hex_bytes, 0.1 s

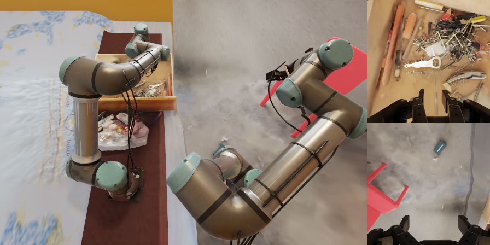R 412 585 551, 5 86 51, -100 3 5, 88. L -210 938 941, 0 100 0, -95 0 -30, 35. Camera 1032, 2 86 51, 100 -2 0

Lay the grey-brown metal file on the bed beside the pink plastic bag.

8008008008008008000007D081082E7FF8007EB99B
